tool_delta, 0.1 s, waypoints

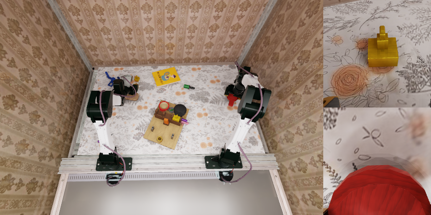R 458 920 596, 6 99 14, 93 0 -38, 67. L -237 909 706, 27 43 86, 95 0 -30, 62. Camera 958, -2 87 49, 100 3 0

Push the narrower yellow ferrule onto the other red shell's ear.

R502499493500501500460 L501501499499501500499
